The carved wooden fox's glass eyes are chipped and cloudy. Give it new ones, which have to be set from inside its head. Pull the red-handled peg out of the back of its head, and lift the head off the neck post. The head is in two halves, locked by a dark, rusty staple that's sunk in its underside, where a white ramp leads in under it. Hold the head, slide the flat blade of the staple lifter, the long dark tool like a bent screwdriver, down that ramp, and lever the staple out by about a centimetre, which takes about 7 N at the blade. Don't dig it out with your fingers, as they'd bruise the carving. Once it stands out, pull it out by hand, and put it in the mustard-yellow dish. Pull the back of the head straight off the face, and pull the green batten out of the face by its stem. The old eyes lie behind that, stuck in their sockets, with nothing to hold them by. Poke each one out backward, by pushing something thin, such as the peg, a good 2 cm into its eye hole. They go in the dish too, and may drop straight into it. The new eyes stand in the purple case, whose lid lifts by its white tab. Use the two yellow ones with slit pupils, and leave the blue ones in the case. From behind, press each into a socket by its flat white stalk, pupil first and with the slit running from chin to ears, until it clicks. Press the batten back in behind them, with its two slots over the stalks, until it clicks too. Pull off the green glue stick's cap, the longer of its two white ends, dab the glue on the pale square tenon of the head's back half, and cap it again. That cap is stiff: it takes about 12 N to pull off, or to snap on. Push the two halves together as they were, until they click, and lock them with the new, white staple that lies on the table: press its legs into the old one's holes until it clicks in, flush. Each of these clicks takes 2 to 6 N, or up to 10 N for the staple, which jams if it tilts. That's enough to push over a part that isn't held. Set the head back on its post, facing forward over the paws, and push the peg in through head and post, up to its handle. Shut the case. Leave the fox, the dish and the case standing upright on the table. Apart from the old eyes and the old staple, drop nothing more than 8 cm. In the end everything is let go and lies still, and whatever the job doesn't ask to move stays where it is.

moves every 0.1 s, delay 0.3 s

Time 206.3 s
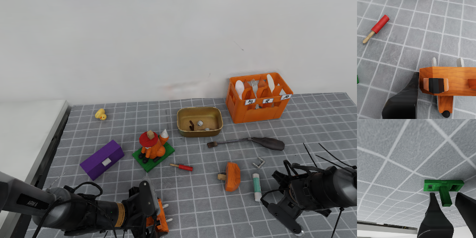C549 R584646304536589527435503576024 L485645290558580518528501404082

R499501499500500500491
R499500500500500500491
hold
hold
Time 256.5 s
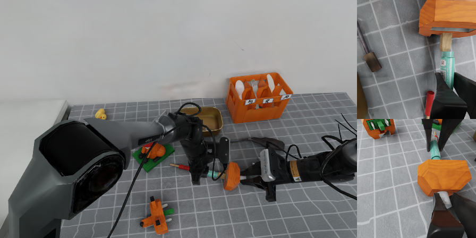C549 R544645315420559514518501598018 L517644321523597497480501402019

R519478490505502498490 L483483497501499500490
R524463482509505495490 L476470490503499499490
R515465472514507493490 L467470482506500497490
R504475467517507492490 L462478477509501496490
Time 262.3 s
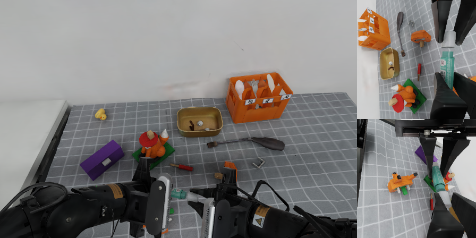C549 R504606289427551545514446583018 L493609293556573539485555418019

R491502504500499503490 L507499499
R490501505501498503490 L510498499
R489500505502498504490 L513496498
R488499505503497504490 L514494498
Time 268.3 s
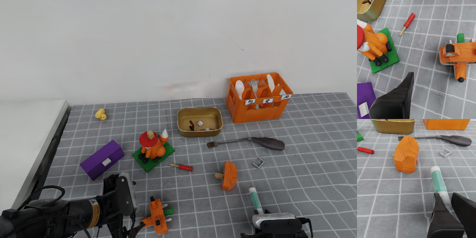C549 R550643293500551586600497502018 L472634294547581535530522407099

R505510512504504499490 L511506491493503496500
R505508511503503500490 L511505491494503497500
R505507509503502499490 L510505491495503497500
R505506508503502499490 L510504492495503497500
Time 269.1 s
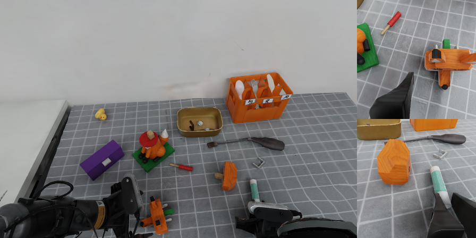C549 R551649301509548587599501489018 L476637290553582522531505405099

R505502503 L506502493498502498500
R505502502 L505501494498502498500
R505502501 L505501494498502498500
R505501501 L505502494498502498500
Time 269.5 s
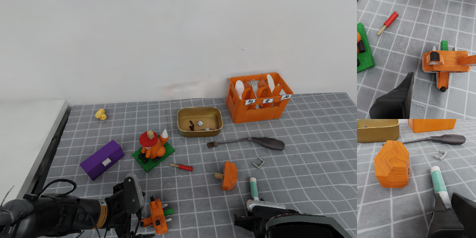C549 R551649302511545588599502487018 L477638289554582520530503405099

R505501501 L504502494498502498500
R505501501 L503501495
R504501501 L502501496
R504501500 L501501496
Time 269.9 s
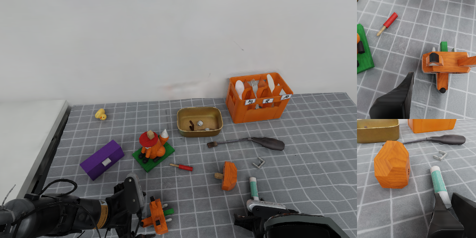C549 R551650303511545589599502487018 L478638289555581519530502405099

R503501499 L500501497
R503501499 L500501498
R503501499
R502501499
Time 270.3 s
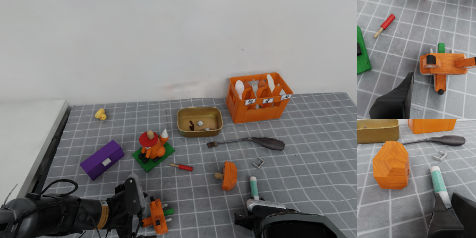C549 R551650303511544589599501487018 L479638288556581518529501404099

hold
hold
hold
R501501499499500499523
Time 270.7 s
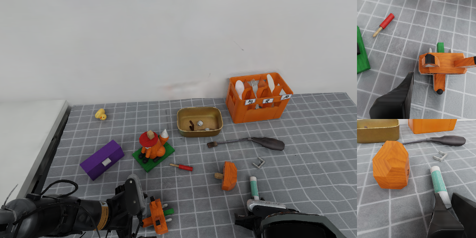C549 R551650303511544589599501488018 L479638288556581518529501404099

R501501499499500499523
R501500500499500500517
R498497502
R498496502
R497496502
R497497502
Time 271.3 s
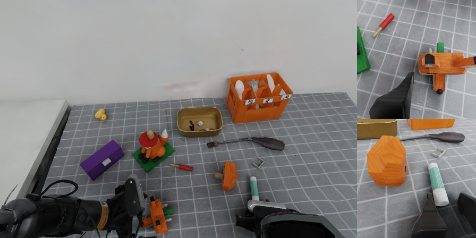C549 R552651302512546588599500487040 L479638288556581518529501404099

R497486501
R497475500
R490468502499493501500
R485466504496488502500
R477475506495482503507
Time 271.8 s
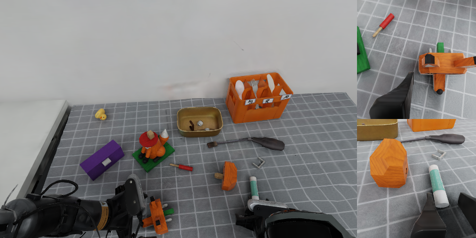C549 R552649303511546588599500488040 L479638288556581518529501404099

R472484507495479503507
R470491507495477502512
R470493508496476502510
R473494510497476502514
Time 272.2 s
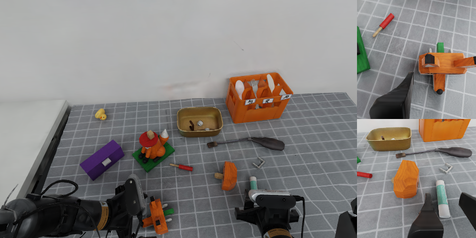C549 R547638304498548587600503500045 L479638288556581518529501404099

R475494511499475501510
R481494514500476501514
R486494515501477501510
R493493516501479501514
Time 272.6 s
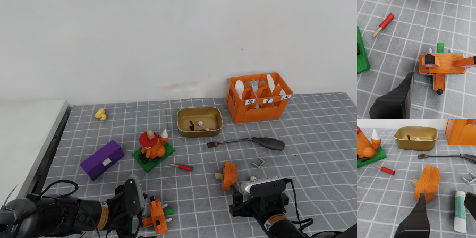C549 R539635308475551582597506525062 L479638288556581518529501404099

R497493515502481501510
R502492513502482501514
R504491511503483502510
R507490508503483502512
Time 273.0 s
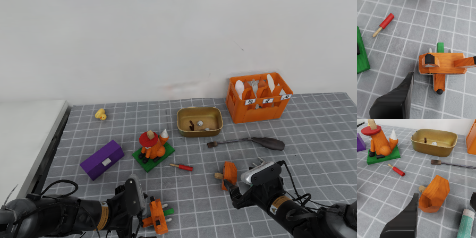C549 R537633313457551575588506547080 L479638288556581518529501404099

R508488506503483502508
R509488504503482501500
R509489503504481500500
R509495500503479498500
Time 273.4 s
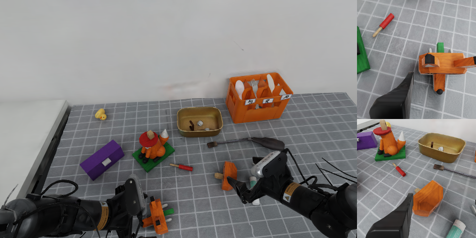C549 R541632317444549567578506562097 L479638288556581518529501404099

R508500498502477496500
R506507497501477494500
R504513496499477493500
R501520496498477493500
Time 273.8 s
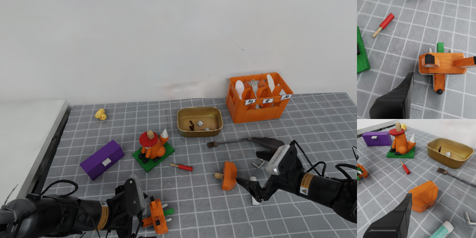C549 R545629317430546555564504577099 L479638288556581518529501404099

R500523497498478494500
R500517499498485496500
R498514502499490497500
R496513503499493498500
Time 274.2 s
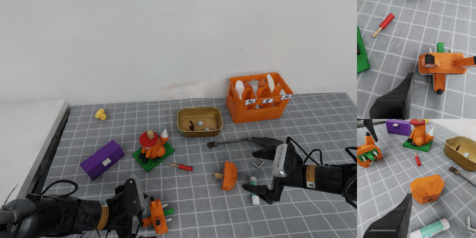C549 R546632315421550535541500591099 L479638288556581518529501404099

R494513505499494498500
R494512504499495498500
R494510503500495497500
R495510503500495497500
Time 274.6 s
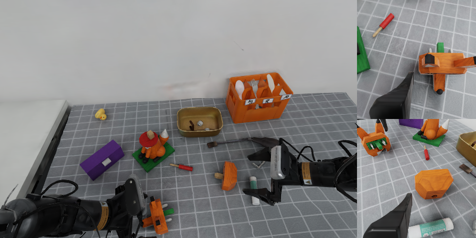C549 R545637314419553525530501596099 L479638288556581518529501404099

R495510504500495498500
R495510504500495498500
R496507504500497498500
R498505503
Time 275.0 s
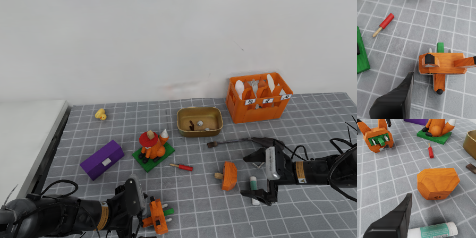C549 R543640314418554520525501597099 L479638288556581518529501404099

R499503503
R500503504
R500503503
R500503504
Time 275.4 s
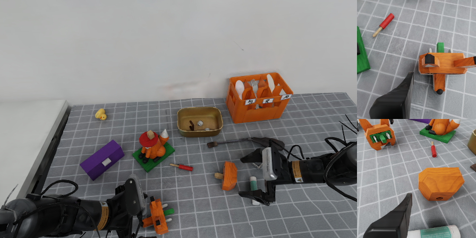C549 R542641314418555517522502598099 L479638288556581518529501404099

R500502503
R499502501
R499501500
hold
hold
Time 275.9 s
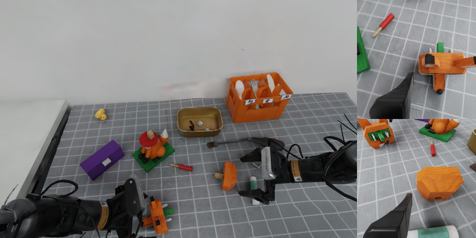C549 R542642315419555517521501598099 L479638288556581518529501404099

hold
R493503503 L505506502
R488506504 L509510503
R486508505 L510512504
R488507507 L508510505
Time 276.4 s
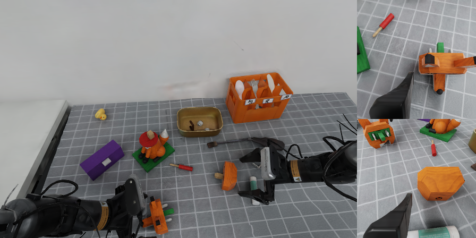C549 R542642315419556516521501598099 L479638288556581517529501404099

R490505507 L506509505
R491504506502501501500 L506507505
R492503505 L506506505
R493503505 L506505506
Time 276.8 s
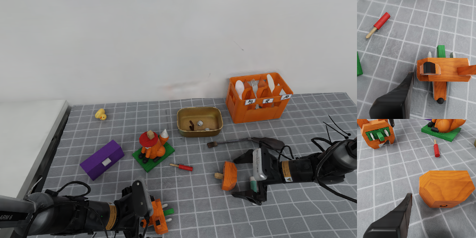C549 R538645315418556515520502598099 L482642288557581517528500404099

R492502505 L507504506
R493501504 L507502507
R496500503 L506499506
R498499503 L505498506
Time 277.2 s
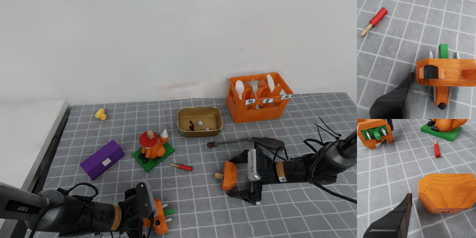C549 R535646316419556516520502598099 L483645288555582516529500404099

R499498503 L504497505
R499498503 L504497505
R499498503501500500460 L504497505501500498460
R499498502501500500460 L503497504501500498460
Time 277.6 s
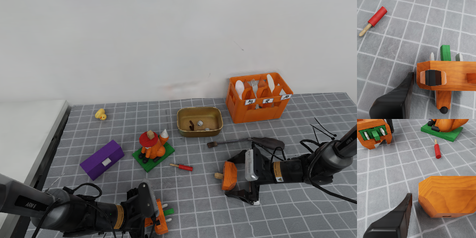C549 R534647317418556516520502598099 L484646288555582517529500404099

R500499501501500500460 L503497503501500499460
R500499500500500500460 L502498502501500499460
R500499500500500500460 L501498502501500499460
R500499500500500500460 L501498502501500499460
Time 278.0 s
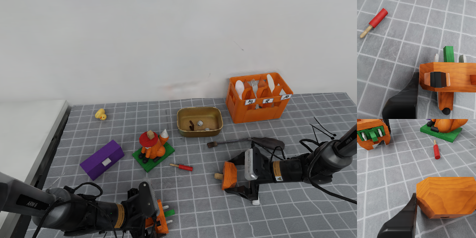C549 R534647317419556517520501598082 L484646289556581517529500404082

L501498502
hold
hold
hold
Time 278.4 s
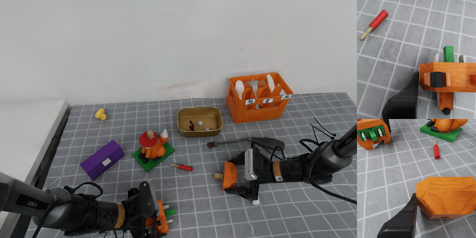C549 R534647317419556517520501598082 L485645289556581517529500404082

hold
R500492500 L500492500
R500484499 L499485500
R498473494501499500490 L501476501502501501490
R497468487502497499490 L502472502504502502490
R493476472505493497490 L514479505507506502490
R490486461507490496490 L525488506509510501490
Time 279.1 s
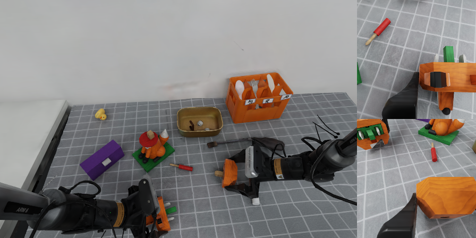C549 R534644318419555518521499598082 L486641290558579518528501404082

R492495467506491496490 L521495505508509502490
R493496470508491496490 L523497507508509501490
R493495472508492497490 L523499507507508502490
R493495472508493497490 L524498507508509501490
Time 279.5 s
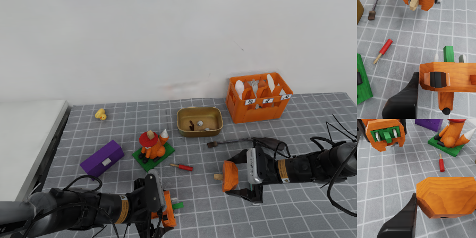C549 R531636310419557515513493599082 L491634291560577519520509402082

R492497476506494497490 L521499505507507501490
R492498482505496498490 L517501504505505502490
R493499487504497498490 L514502503504503502490
R495499490503498499490 L511502503502502502490
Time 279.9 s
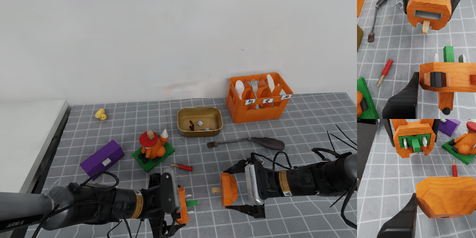C549 R529634301420558512503484599082 L500632293563575519509517402082

R496500492502498499490 L508502503502501502490
R497500492502498499490 L507502503502501502490
R497500492 L506503502502501502490
R497500492502498499490 L507503502502502502490
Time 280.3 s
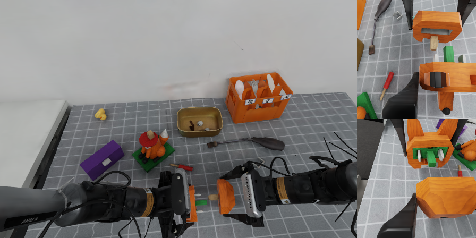C549 R526633297420559511499480598082 L505632293565574519504522402082

R497500493 L506503502
R499500495 L503503502
R500500497 L500503502
R501501498 L499503501
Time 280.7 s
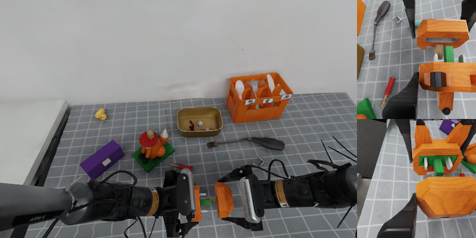C549 R525633295421560511496478597082 L508632294565573519501524403082

R501501498 L498504501
R501501498 L498504501
R501501498 L498504501
R501501498 L499503501
hold
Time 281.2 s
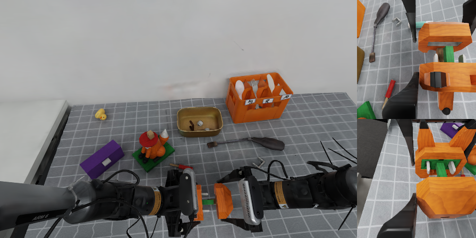C549 R524633294421560511496477597082 L509632294565573519501525403082

hold
hold
hold
R496499500501501501490
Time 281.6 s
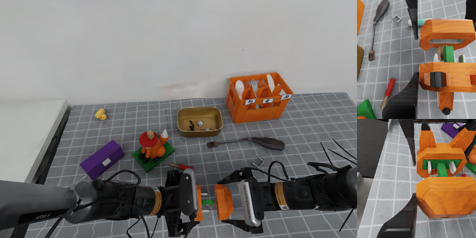C549 R525633294421560511496477597082 L508633294564574519501524403082

R492499499501502502490
R494499500
R494499501
R494500501
R492501500
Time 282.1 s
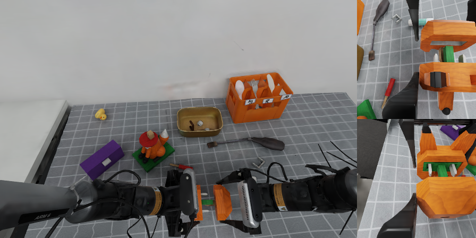C549 R523633294421559512497476597082 L508633294564574519501524403082

R491501501
R491502502
R491502503
R493501503
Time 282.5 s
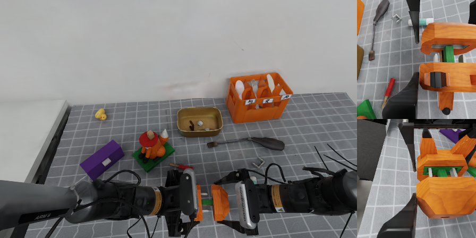C549 R522633293420559513498476597082 L508633294564574519501524403082

R495501502
R496501502
R496501502
R496501502
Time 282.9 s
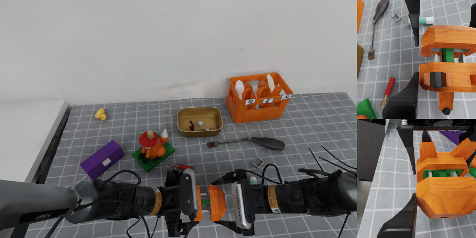C549 R520633293420559513499476597082 L508633294563575520501524403082

R497501502
R498500501
hold
hold
hold
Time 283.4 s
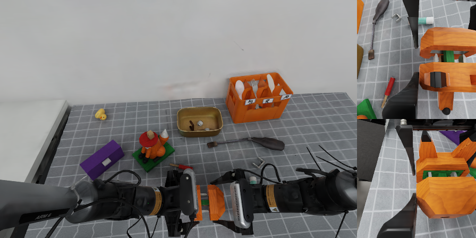C549 R520633294420559513498476597082 L508633294563575520501524403082

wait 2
R495500500
R491500500
R489501500
R491501501500500501490
R492501500
R492500500
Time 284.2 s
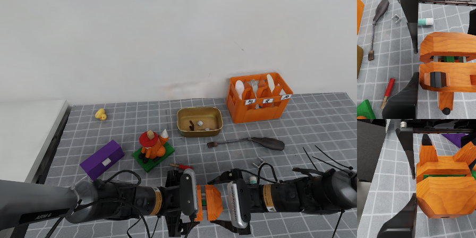C549 R517633294420559512498476597082 L508633294564574519501524403082

R491500500
R491500500
R493500500
R495499500 L502498500
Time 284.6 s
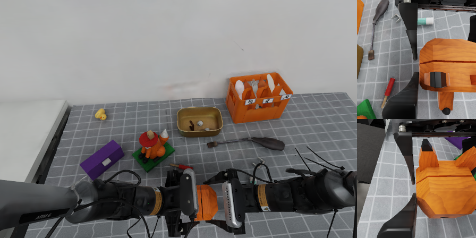C549 R515634294420558512498476597082 L508633294563575520501524403082

R496498500 L503497500
R496497500 L503497500
R496498499 L503497500
R496498499 L503497500
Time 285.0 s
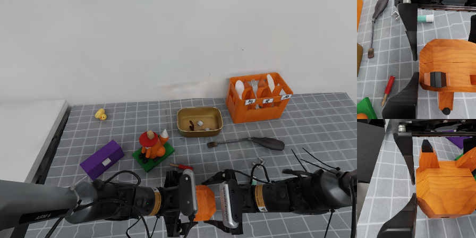C549 R514634294420559512498476597082 L507634294562576520501525403082

R497498500 L503497500
R497498499 L503497500
R497498499 L503497500
R497498499 L503497500
R498498500 L503497500
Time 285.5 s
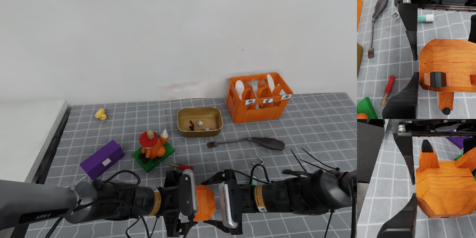C549 R514634294420559513498476597082 L507634294562576520501525403082

R498498500 L503497500
R498497500 L503497500
R498497500 L503497500
R498498500 L503497500
R498498500 L503497500
R502497500 L503497500
R506497500500500500490 L503497500
R506497501500501500519 L503497500
R505497501500501500519 L502498500
R505498501500501500515 L502498500
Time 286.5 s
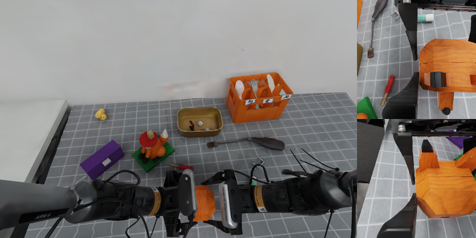C549 R514634294420559513498476597082 L507634294562576519501524403082

R506500501 L494505500501500503490
R507501501 L490508500501499505490
R507501501 L491508501501499505490
R506502500 L491508500500499505490
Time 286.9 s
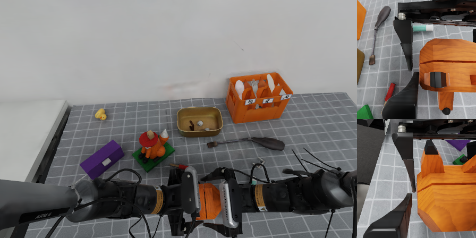C549 R513633294419558513498476597099 L511631294567572519501524403082

R521494498 L494506499500500503490
R536486495 L496504499
R543490502500504494500 L498502499
R542499510501507490500
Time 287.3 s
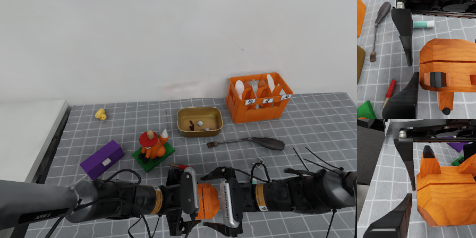C549 R514632294419557513498475597099 L509632294565574520502525403082

R534505513501508490500
R530511521501511488500
R528515526501512487500
R523514524501511489500
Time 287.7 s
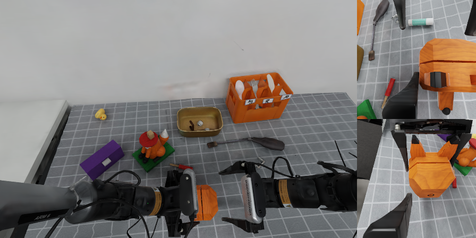C549 R527628297424562519502473596099 L508633294564574520501525403082

R523513529502512489500
R525515532502514488500
R522514528501512489500
R524515529500513488500
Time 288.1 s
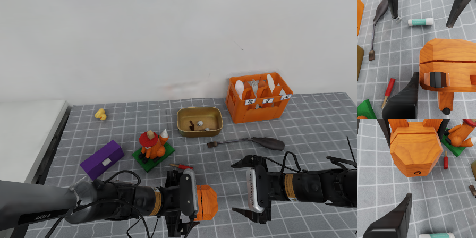C549 R535632304434570528509471595099 L508633294564574520501525403082

R526515531499515487500
R521512525499512489500
R522511526498514489491
R524510529498516489491
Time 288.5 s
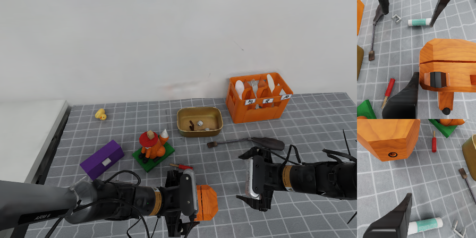C549 R541635312446576536518468593099 L508633294564574519501525403082

R526509531497520488488
R526508530495521488492
R524507525493521489491
R522507520491520491494
